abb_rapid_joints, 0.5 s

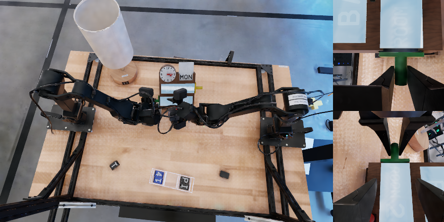R joints 1 113 62 12 29 -36, 79 36 97, 48 68 -55, 71 7 70, 45. L joints -3 101 46 -8 -45 12, 102 111 68, 69 -35 -63, -69 -7 -72, 14. Camera -241 29 905, 34 2 -94, 7 -100 0
T_ROB_R: MoveAbsJ [0.7,113.0,62.3,11.9,29.0,-35.6], vmax, fine, tool0;
T_ROB_R: g_MoveTo 44.5;
T_ROB_L: MoveAbsJ [-2.5,100.9,45.8,-8.4,-45.0,12.4], vmax, fine, tool0;
T_ROB_L: g_MoveTo 13.9;

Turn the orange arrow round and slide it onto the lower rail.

T_ROB_R: g_MoveTo 45.6;
T_ROB_L: MoveAbsJ [-2.5,101.4,46.4,-8.8,-45.1,12.4], vmax, fine, tool0;
T_ROB_L: g_MoveTo 0.0;
